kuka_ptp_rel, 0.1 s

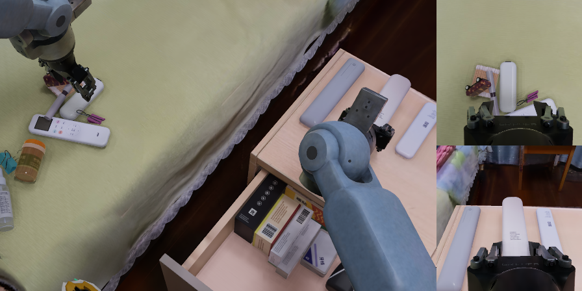R joints -23 64 -17 80 77 -23 62, 688 -234 87, 71 -25 -66, -33 -94 0, 43. L joints 131 65 -48 -70 -134 36 -3, 595 343 76, 16 11 -98, -29 -95 -15, 68. Camera 68 -113 958, 48 15 -87, 29 -96 0

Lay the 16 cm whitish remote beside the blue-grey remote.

R: PTP_REL {A1 0.20, A2 0.21, A3 0.11, A4 -0.95, A5 0.20, A6 -0.05, A7 -0.27}
R: GRIP(0.0)
L: PTP_REL {A1 -0.18, A2 0.21, A3 0.58, A4 -0.02, A5 -0.23, A6 -0.16, A7 0.32}
L: GRIP(67.8)
